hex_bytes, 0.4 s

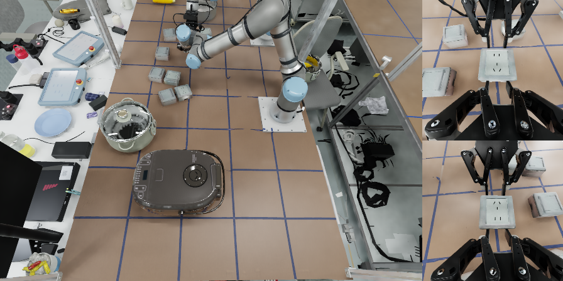R -86 955 1308, -3 91 -41, -100 0 9, 43. L -93 959 1196, 5 82 57, 100 -1 -8, 44. Camera 1033, 4 87 48, 100 -5 0

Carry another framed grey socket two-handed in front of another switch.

8348FF86A80A80D7BE80B78A71A8068437F97CC80F
